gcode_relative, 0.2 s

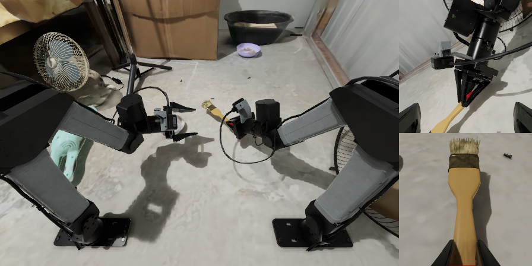R 388 -121 55, 69 55 -47, 64 -77 3, 19. L 292 29 157, 14 -99 -5, -81 -9 -58, 76. Camera -80 -1 545, 64 1 -77, 1 -100 -1

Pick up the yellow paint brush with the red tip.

T1 G91 G1 X-0.7 Y8.4 Z14.2 A-5.1 B-0.1 C1.9 S0.0
T2 G91 G1 X0.0 Y0.0 Z0.0 A0.0 B0.0 C0.0 S77.0
